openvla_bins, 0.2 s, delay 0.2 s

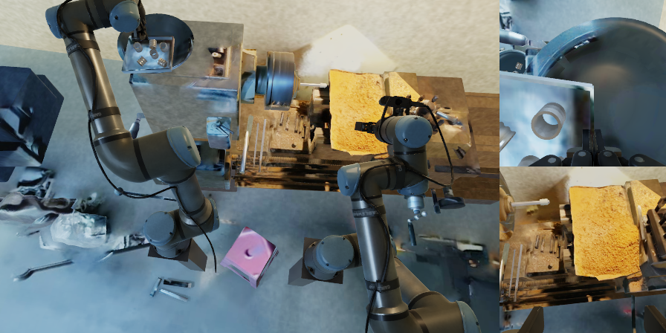R 402 -123 1139, 6 -15 99, 99 13 -4, 88. L -357 -441 1202, 0 23 97, -1 -97 23, 4. Camera 2305, 0 -37 -93

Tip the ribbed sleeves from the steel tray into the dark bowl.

128 128 128 128 128 128 255 128 106 133 165 129 128 0
